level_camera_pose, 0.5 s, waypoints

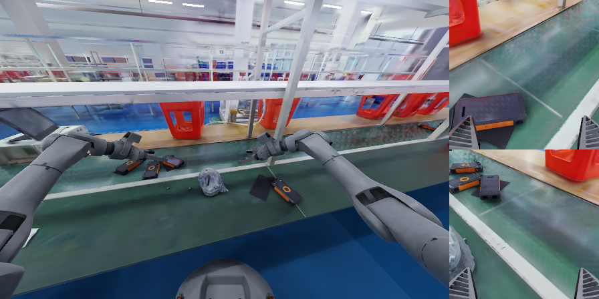R 128 472 621, -68 61 41, 51 0 86, 119. L -385 463 605, 42 64 64, 83 0 -55, 119. Base. Camera 639, 1 56 83, 100 -2 0
R532618405432561541551500586119 L404616401542564564583500445119 B500500500

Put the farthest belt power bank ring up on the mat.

R532618405432561541551500586120 L404616401543564564583500444120 B516519511
